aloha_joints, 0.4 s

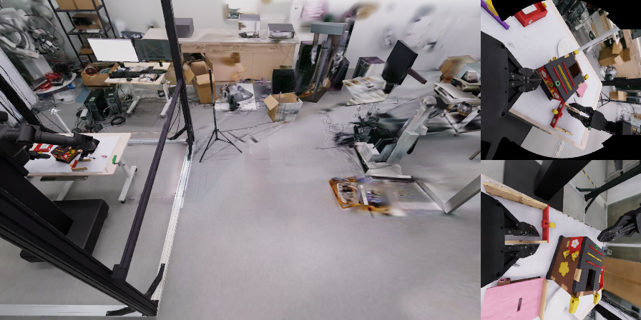R joints -31 -56 76 -77 -18 -18 43, 304 -169 33, -7 71 -70, 99 10 0, 20. L joints -25 62 -82 -132 48 28 34, 270 68 113, 52 -46 -72, -73 -67 -10, 0. Camera -1253 -1711 1713, 67 -1 -74, -2 -100 0
[-0.435, 1.082, -1.423, -2.306, 0.834, 0.488, 0.587, 0.00, -0.538, -0.978, 1.329, -1.351, -0.322, -0.318, 0.744, 0.19]

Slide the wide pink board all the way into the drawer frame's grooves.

[-0.435, 1.082, -1.423, -2.306, 0.834, 0.488, 0.587, 0.00, -0.534, -0.953, 1.333, -1.329, -0.313, -0.318, 0.734, 0.00]
